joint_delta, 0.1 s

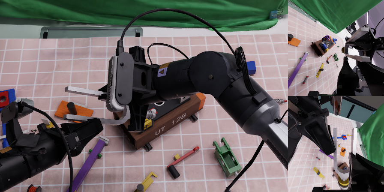R joints 34 105 -100 41 53 -77, 333 91 277, 16 77 -61, 96 1 28, 8. L joints -11 57 -39 -74 37 26, 270 117 273, 63 -70 -35, -21 -58 79, 27. Camera -1 14 861, 49 1 -87, 3 -100 0

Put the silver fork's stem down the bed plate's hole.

R500500500500500500492 L482515502470475532499
